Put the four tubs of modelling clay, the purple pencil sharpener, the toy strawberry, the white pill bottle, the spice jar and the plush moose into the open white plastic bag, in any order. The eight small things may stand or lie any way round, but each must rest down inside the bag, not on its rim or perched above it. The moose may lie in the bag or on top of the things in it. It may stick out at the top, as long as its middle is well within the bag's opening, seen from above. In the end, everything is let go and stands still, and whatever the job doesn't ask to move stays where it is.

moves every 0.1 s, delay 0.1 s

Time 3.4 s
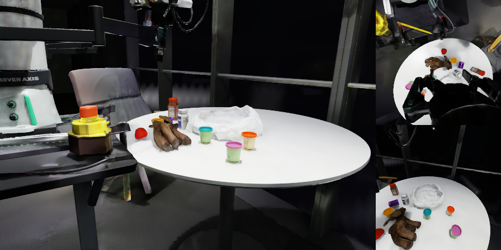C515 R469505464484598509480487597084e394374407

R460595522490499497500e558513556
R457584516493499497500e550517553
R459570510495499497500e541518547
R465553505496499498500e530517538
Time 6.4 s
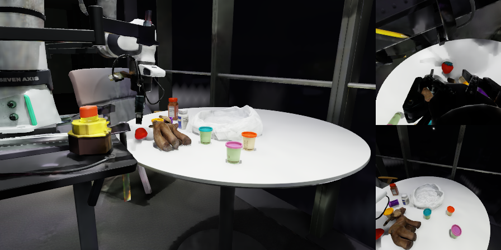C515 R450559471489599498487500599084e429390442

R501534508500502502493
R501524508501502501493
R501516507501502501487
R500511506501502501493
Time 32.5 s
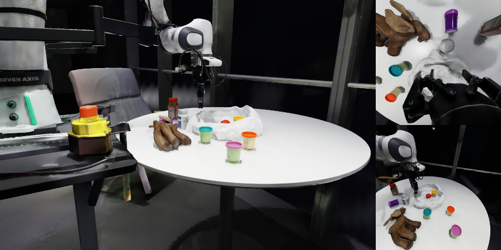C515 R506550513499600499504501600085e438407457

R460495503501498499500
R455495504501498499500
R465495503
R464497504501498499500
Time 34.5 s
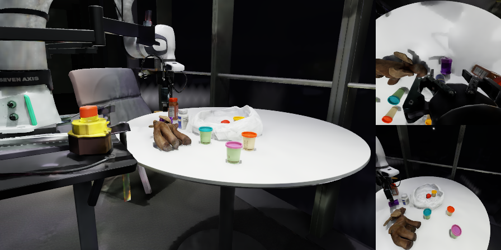C515 R471554517499600499497501600085e425401460

R502500502
R502500502
R501501502
R501501501
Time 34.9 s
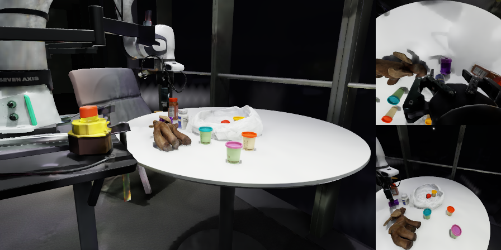C515 R471554517500600499497501600085e425401460

hold
hold
hold
R503516501
R505530501500502500500
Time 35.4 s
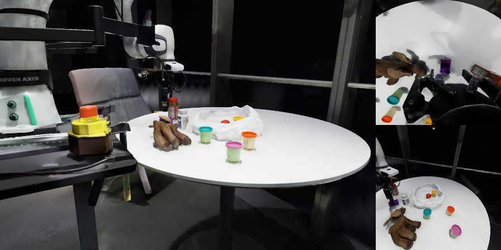C515 R471555518500600500497500600085e425401461

R505533501
R505537503
R505537505
R505527507501501501493
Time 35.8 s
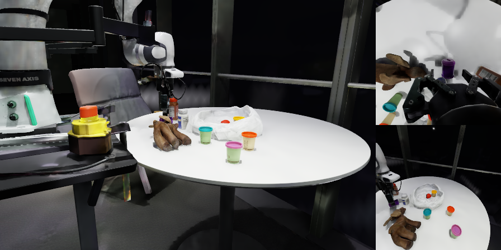C515 R471562516501600499498501600085e427405463

R505518507501501501493
R505510507501501501487
R505505506500500501493
R504503506500500501487
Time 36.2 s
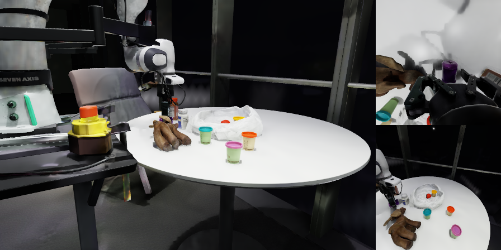C515 R472568517500600500499500600070e429410466

R503503505500500501493
R502504504500500501487
R502505503500500501493
R501505502500500501460
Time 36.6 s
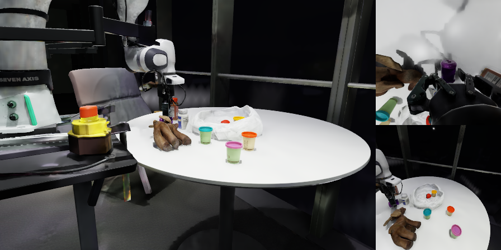C515 R472568518501600500498500600059e430410466

R501504502500500501460
R500503501500500501460
R500502501500500501460
R500486501500500501460
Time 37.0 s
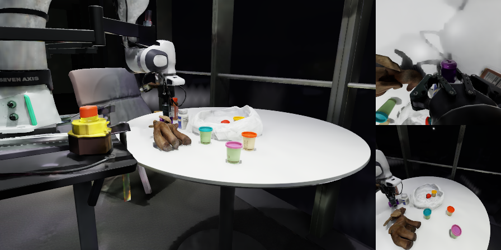C515 R472569518501600500498500600046e430411466

R500471500500500501460
R499447500
R498426498
R499422494499503501490
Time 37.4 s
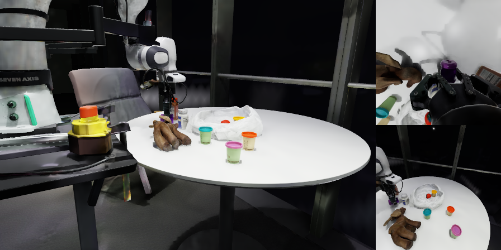C515 R474561521500600501499499600046e428406463

R498427489499506501490
R500446486498508500490
R502464485498508500490
R515480486498510500490
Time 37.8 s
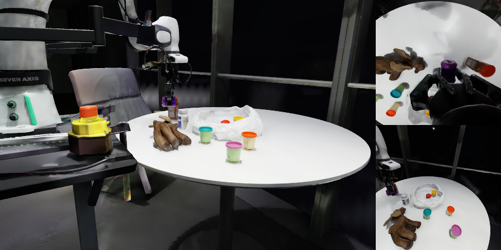C515 R476544521500600502504498600046e425397457

R528489486498511500490
R530493489498511500490
R537495492499512501490
R541497495499513501490
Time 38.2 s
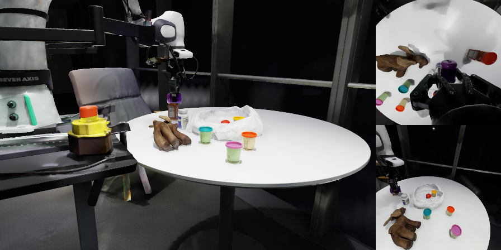C515 R483542518501600501512499599046e425396455

R546499496499514501490
R537500498498511501490
R538501499498512501490
R540501499499512501490
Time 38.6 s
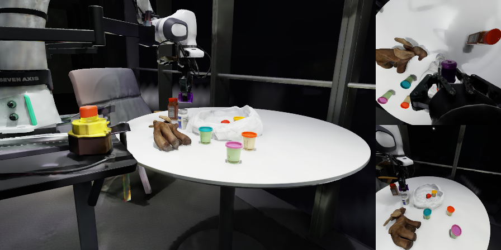C515 R495541516500600501523499597046e429399455

R545500499499514501490
R538500499499511500490
R538503499499511500490
R534506500499511501490
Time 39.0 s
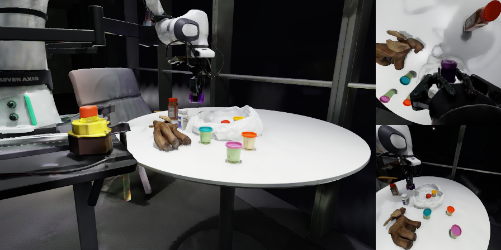C515 R509541515501600501535499594046e434404457

R532508501499511501490
R525506501499508501490
R520509501499507501490
R515510502499507501490
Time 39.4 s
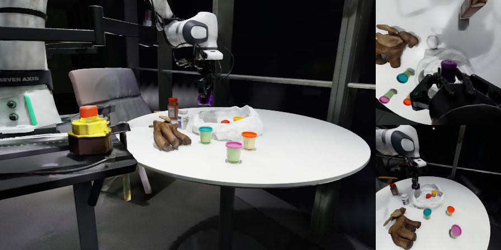C515 R517544514500600501542499591046e438409458

R512510502499506500490
R510509501499506500490
R509508501499505500490
R509506501499505500490
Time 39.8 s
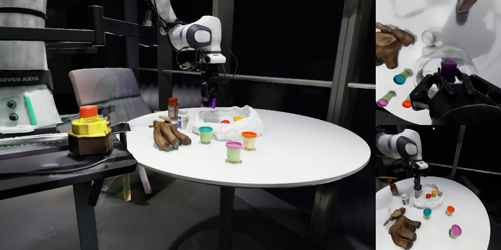C515 R519547515500600501546499589046e440412459

R509505500499504500490
R509505500499504500490
R507504500499504501490
R505502500499503501490
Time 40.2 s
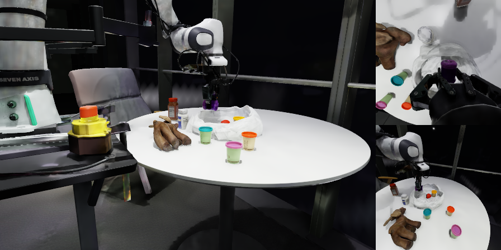C515 R521549515500600501549499587046e442414460

R503500500
R501498501
R500497501
R500497501
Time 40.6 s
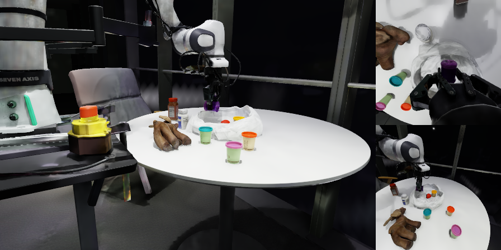C515 R522550515500600501549499587046e442416460

R500497500
hold
hold
hold
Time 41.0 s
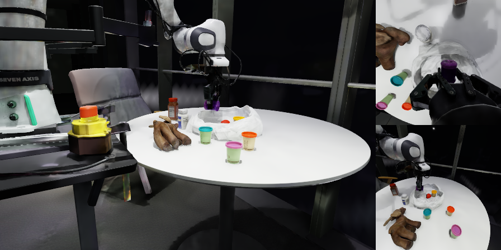C515 R523549515499600500551500586046e442416460

hold
hold
hold
hold
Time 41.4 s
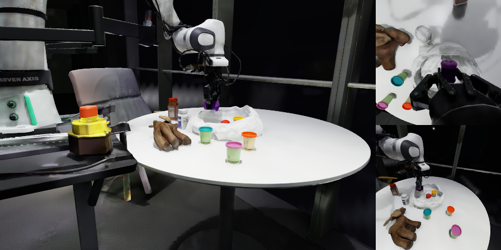C515 R522550515500600500551500586046e442416461

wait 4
R501515498
R502529496
R502541497
R505548499
R506545503
